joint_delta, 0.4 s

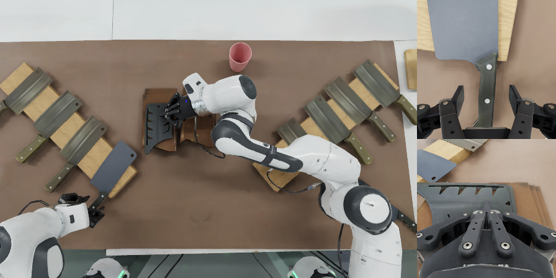R joints 166 -92 -91 -75 -56 133 -38, 619 153 63, -8 79 -61, 99 0 -14, 1. L joints 5 -42 -14 -171 -19 134 46, 309 391 52, 7 -6 -100, -58 -82 1, 63. Camera 436 -8 860, 12 0 -99, -1 -100 0

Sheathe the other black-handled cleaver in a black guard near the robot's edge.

R500500500500500500500499 L493522495481489546504501
